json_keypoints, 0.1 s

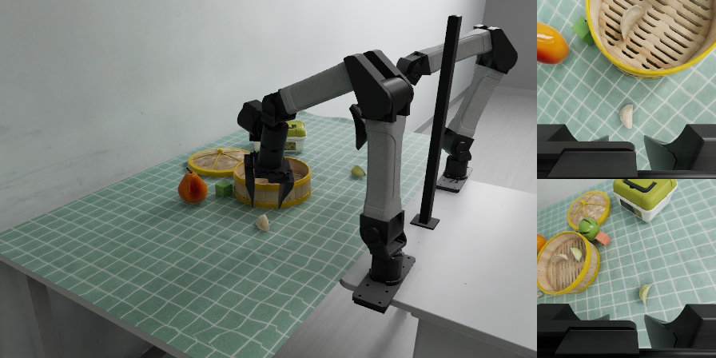R 226 -131 113, 58 5 -81, -22 -95 -22, 62. L 316 265 72, 25 -14 -96, -77 -62 -11, 62. Camera -237 1135 594, 49 -77 -41, -85 -53 0
{"right": {"points": [156.1, -137.1, 210.5, 234.9, -91.9, 122.0, 217.2, -169.8, 104.3]}, "left": {"points": [286.9, 281.4, 187.0, 284.8, 239.8, 67.3, 348.1, 290.7, 76.4]}}

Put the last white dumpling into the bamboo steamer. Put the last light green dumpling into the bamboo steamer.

{"right": {"points": [143.7, -158.3, 194.0, 228.1, -113.7, 110.4, 203.3, -188.4, 86.1]}, "left": {"points": [287.0, 281.6, 187.0, 284.8, 239.9, 67.4, 348.1, 290.6, 76.3]}}
